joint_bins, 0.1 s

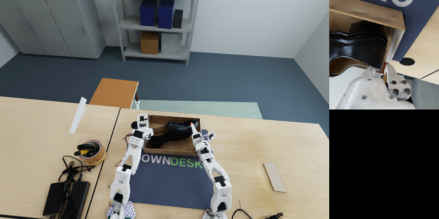R joints -19 20 3 -1 11, 356 -101 73, 89 21 -41, -34 -30 -89, 64. L joints 10 33 -55 78 119, 315 129 89, 53 -11 -84, -15 96 -22, 13. Camera -76 33 766, 63 2 -78, 7 -100 3

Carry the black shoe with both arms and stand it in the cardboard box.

128 114 138 137 128 141 128 133 121 131 128 0
